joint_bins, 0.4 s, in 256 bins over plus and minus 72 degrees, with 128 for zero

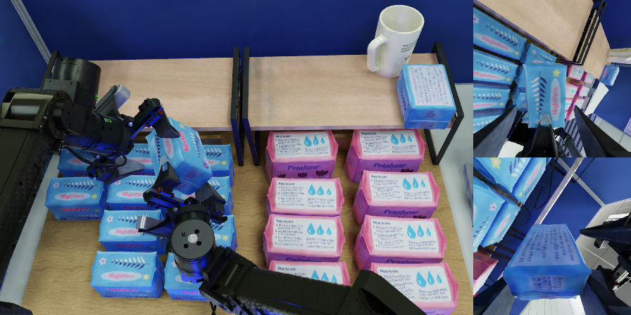R joints 60 128 86 44 45 -128, 406 149 202, 96 26 -2, -14 57 81, 72. L joints -5 103 110 -69 27 -38, 418 187 243, 32 -50 -81, 34 -73 59, 88. Camera 5 -5 859, 54 8 -83, 5 -100 -6

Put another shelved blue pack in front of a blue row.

128 128 128 128 128 128 92 125 130 121 139 126 125 255
